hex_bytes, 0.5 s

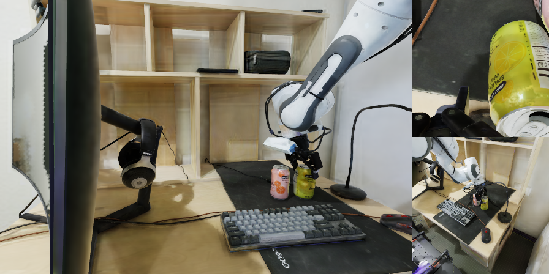R 372 256 714, 34 94 9, -30 2 95, 88. Camera 351, 0 16 99, 100 0 0

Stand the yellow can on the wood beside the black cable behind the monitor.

7FB8038128008008000B8
